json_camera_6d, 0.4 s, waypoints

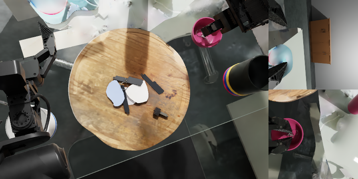R 235 -191 896, -21 3 98, 85 -49 19, 13. L -271 -159 640, -24 -91 33, 97 -19 18, 95. Camera 867, 15 -12 -98
{"right": {"position": [0.235, -0.191, 0.896], "rotation": [-0.489, -0.868, -0.079, 0.847, -0.495, 0.194], "gripper": 0.013}, "left": {"position": [-0.271, -0.159, 0.640], "rotation": [0.104, -0.359, -0.928, 0.965, -0.188, 0.181], "gripper": 0.095}}

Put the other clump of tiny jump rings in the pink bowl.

{"right": {"position": [0.236, -0.187, 0.904], "rotation": [-0.493, -0.868, -0.067, 0.847, -0.496, 0.190], "gripper": 0.028}, "left": {"position": [-0.271, -0.159, 0.640], "rotation": [0.104, -0.359, -0.928, 0.965, -0.188, 0.181], "gripper": 0.095}}
